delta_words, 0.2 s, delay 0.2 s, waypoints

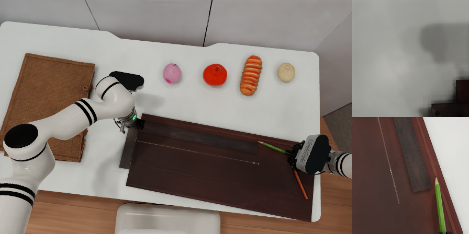R 349 890 107, -25 94 24, 43 -11 89, 7. L -144 949 208, -1 100 -1, 98 0 -19, 32. Camera 971, 0 97 24, 100 0 0

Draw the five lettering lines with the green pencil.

R right 10 down 30 near 110 tipaway 8 cw 41 tipleft 14 close 7 L up 4 away 4 tipaway 0 open 9
